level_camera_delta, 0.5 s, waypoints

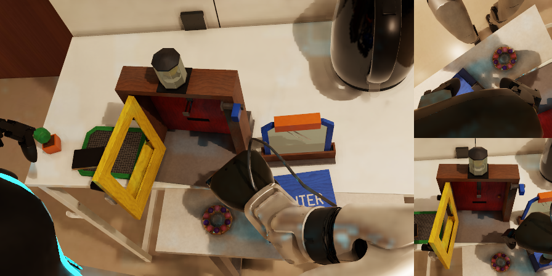R -67 635 222, -9 99 -13, -77 1 64, 64, tips -32 43 128, -32 116 124, -56 44 54. L -413 538 285, 27 94 -21, 59 1 81, 28, tips 7 67 131, 3 101 134, 43 41 59. Camera 708, -17 86 48, 98 20 0

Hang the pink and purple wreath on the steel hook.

R445538505500500500507t500501500i500499500m500500500 L500500500500500500499t500500500i500499500
